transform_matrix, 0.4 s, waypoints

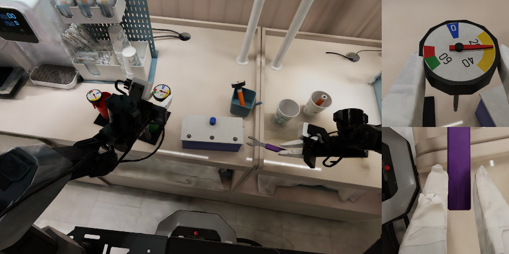R 351 -229 107, 16 70 -70, 97 -23 -2, 16. L 423 150 243, 89 -30 -33, -31 -95 3, 50. Camera 69 30 762, 45 4 -89, 10 -100 0
right matrix: 0.175 0.972 0.156 0.351 0.676 -0.234 0.699 -0.229 0.716 -0.016 -0.698 0.107; gripper: 0.016
left matrix: 0.327 -0.308 0.894 0.423 -0.077 -0.951 -0.299 0.150 0.942 0.029 -0.334 0.243; gripper: 0.050

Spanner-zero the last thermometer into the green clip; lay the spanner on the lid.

right matrix: 0.175 0.972 0.156 0.351 0.676 -0.234 0.699 -0.229 0.716 -0.017 -0.698 0.107; gripper: 0.000
left matrix: 0.314 -0.161 0.936 0.435 -0.009 -0.986 -0.167 0.205 0.950 0.044 -0.311 0.255; gripper: 0.008
